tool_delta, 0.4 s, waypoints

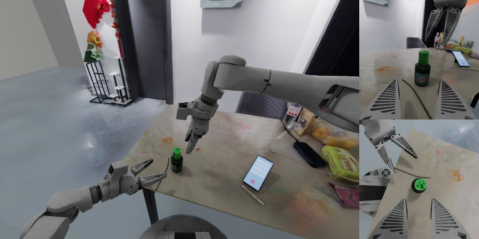R 39 454 473, -24 97 9, -2 -10 100, 62. L -99 550 425, 73 26 63, 66 -7 -75, 100. Base. Camera 629, 0 56 83, 100 0 0

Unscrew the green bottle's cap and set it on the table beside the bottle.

R527511497505488491501 L497498517493500506499 B500500500
